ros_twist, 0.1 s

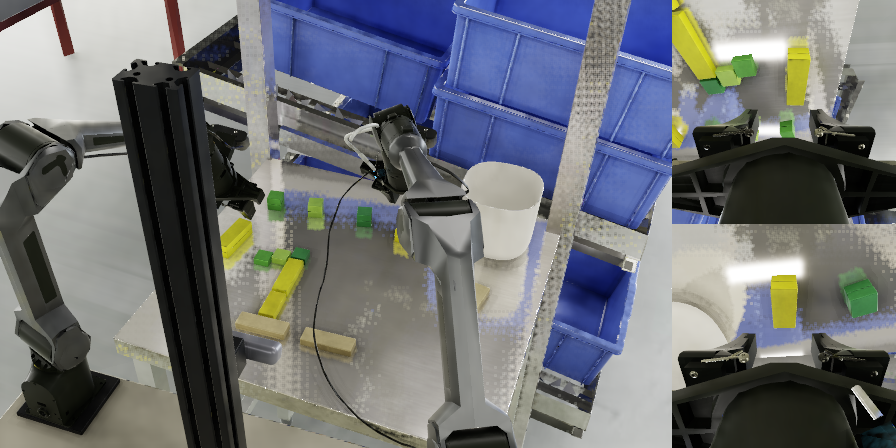R 510 -82 80, 40 -6 -92, 17 99 1, 53. L 360 196 105, 41 -5 -91, 12 99 -1, 54. Camera -555 -334 887, 74 27 -62, 34 -94 -1

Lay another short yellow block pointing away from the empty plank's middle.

right_twist: {linear: {x: 0.001, y: 0.001, z: -0.128}, angular: {x: -0.02, y: 0.02, z: -0.01}}
right_gripper: {position: 0.053}
left_twist: {linear: {x: 0.000, y: 0.000, z: 0.000}, angular: {x: 0.00, y: 0.00, z: 0.00}}
left_gripper: {position: 0.054}
